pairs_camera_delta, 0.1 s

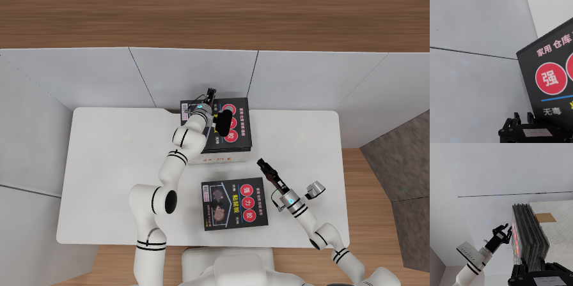R 164 71 1133, -62 -76 21, 0 26 97, 26. L -7 -182 1182, 21 -53 82, -18 81 56, 19. Camera 1372, 0 -26 -97

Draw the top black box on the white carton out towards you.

R: position x=+0 y=+0 z=+0 grip=+1 | L: position x=+1 y=+13 z=-5 rotation rx=+0.2 ry=+0.0 rz=+0.1 grip=+1
